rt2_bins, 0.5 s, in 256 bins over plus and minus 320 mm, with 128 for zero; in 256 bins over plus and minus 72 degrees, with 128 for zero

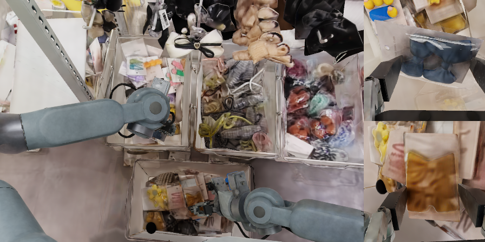R 210 25 10, 4 50 -86, 36 -81 -46, 60. L 416 173 120, 18 3 -98, -21 -97 -7, 74. Camera 103 64 1082, 34 3 -94, 10 -100 0

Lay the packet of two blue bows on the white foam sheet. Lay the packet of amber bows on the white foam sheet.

0 128 125 134 128 128 128 207 128 128 128 128 128 128 167
